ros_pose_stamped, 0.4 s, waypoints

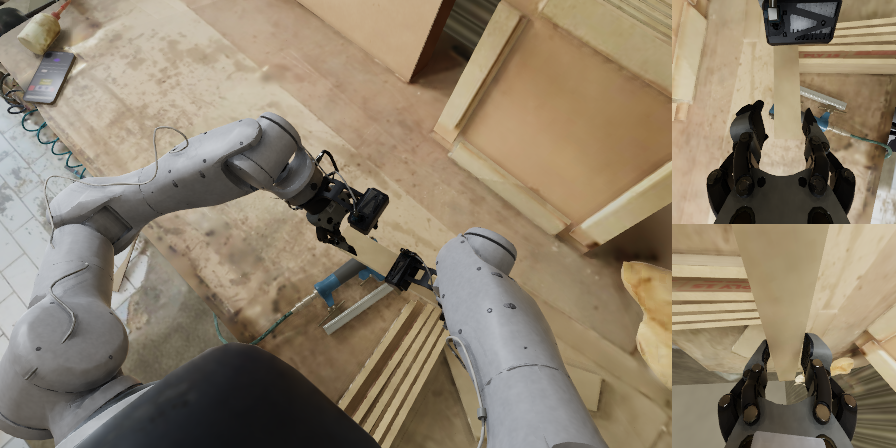R 444 -81 142, 9 -12 -99, 98 17 7, 46. L 409 126 188, 17 -69 -71, -98 -15 -9, 49. Camera 205 4 915, 25 22 -94, 66 -75 0
right_pose: {position: {x: 0.4436, y: -0.0810, z: 0.1418}, orientation: {x: 0.645, y: 0.760, z: -0.015, w: 0.073}}
right_gripper: {position: 0.0455}
left_pose: {position: {x: 0.4094, y: 0.1257, z: 0.1883}, orientation: {x: 0.691, y: -0.613, z: 0.316, w: 0.217}}
left_gripper: {position: 0.0491}

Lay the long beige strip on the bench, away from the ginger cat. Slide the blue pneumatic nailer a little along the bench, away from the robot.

right_pose: {position: {x: 0.4438, y: -0.0802, z: 0.1418}, orientation: {x: 0.644, y: 0.761, z: -0.015, w: 0.073}}
right_gripper: {position: 0.0001}
left_pose: {position: {x: 0.4147, y: 0.0912, z: 0.1374}, orientation: {x: 0.691, y: -0.611, z: 0.318, w: 0.219}}
left_gripper: {position: 0.0761}
